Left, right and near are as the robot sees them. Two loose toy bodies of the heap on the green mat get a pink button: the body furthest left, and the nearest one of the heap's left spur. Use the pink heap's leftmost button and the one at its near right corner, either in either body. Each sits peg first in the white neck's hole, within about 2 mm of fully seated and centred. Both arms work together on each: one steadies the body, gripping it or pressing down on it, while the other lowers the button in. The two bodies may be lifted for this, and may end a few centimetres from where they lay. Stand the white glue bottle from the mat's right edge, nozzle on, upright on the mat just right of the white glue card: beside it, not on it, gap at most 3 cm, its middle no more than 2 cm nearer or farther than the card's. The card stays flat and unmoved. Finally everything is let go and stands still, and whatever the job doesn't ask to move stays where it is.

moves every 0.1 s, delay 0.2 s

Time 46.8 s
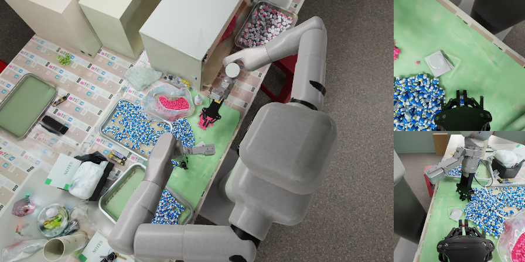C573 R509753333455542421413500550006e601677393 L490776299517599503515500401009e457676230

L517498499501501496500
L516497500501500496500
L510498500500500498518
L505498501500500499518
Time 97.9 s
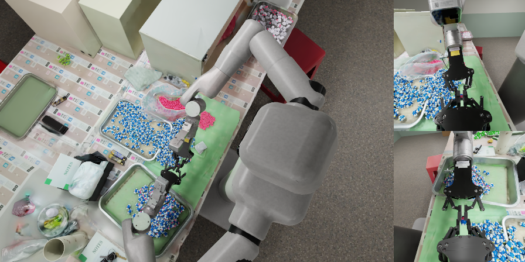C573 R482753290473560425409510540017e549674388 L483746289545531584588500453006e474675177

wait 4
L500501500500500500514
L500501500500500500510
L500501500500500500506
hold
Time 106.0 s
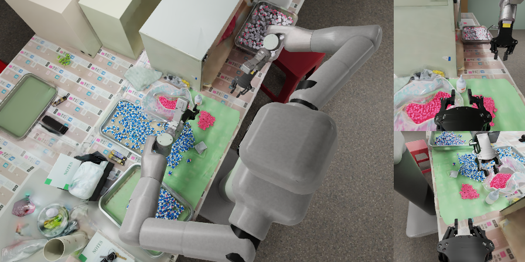C573 R544751371449564443426500567026e634664376 L497750359539542582590500457032e459688234

hold
L506505509
L510510517
L514511519
L512510519
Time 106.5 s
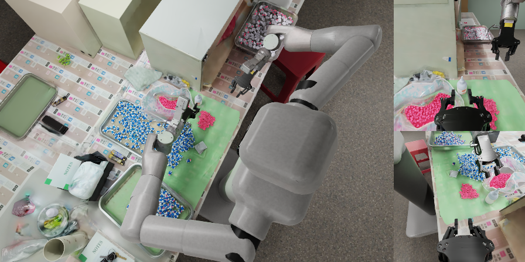C573 R544751371449564443426500567026e634664376 L498752362539542582590500457032e461690237

L510509518
L510508518
L508506514
L507504511
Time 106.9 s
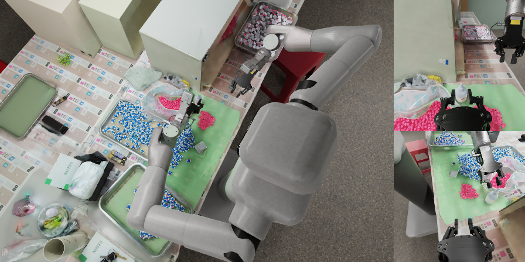C573 R544751371449564443426500567026e634664376 L502756369539542582590500457032e463693244

L504503509
L505503508
L504501505
L503500502
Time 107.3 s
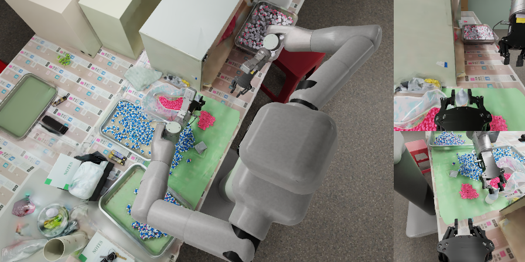C573 R544751371449564443426500567026e634664376 L504758373539542582590500457032e465695248

hold
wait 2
L501499501500500500492
L500499501500500500492
L500500500500500500484
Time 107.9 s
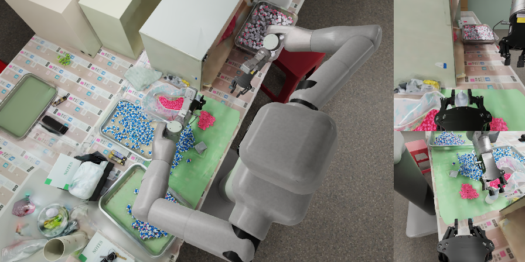C573 R544751371449564443426500567026e634664376 L505758373539542582590500457028e466695249

L500500500500500500484
L500500500500500500487
L500500500500500500490
L500500500500500500494
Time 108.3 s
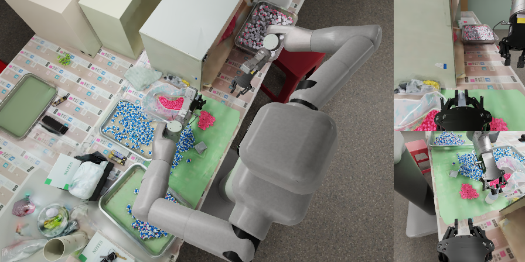C573 R544751371449564443426500567026e634664376 L505758373539542582590500457015e466695249

L500500500500500500494
L500500500500500500494
hold
hold
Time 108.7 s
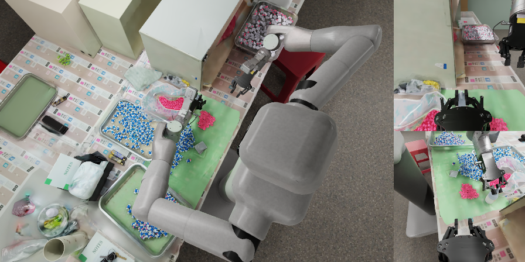C573 R544751371449564443426500567026e634664376 L505758373539542582590500457015e465695248

hold
L502490497
L504481495
L505473493
L505471490
L506476480501501500490
L507481472501502500490
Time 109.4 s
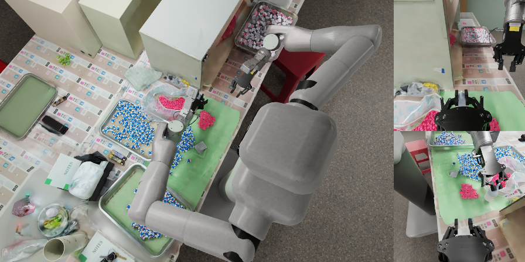C573 R544751371449564443426500567026e634664376 L507750370539542581590499457015e463691244

L507493462500502501490
L507500456500502501490
L507505453499502500490
L507505453499502500490
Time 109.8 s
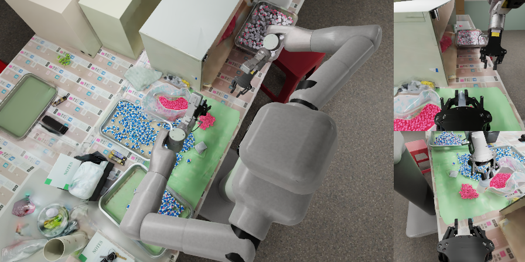C573 R544751371449564443426500567026e634664376 L511746354542542581589500454015e459687231

L507504454500502500490e500500459
L507504454500502499490e502500459
L506508463
L505512471499501499490
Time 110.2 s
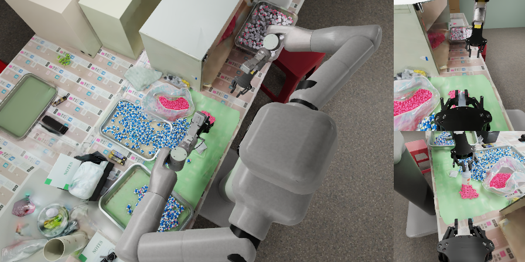C573 R544751371449564443426500567026e634664376 L513747338544542579587501451015e459687219

L503517484
L502521493
L501519498
L501514499
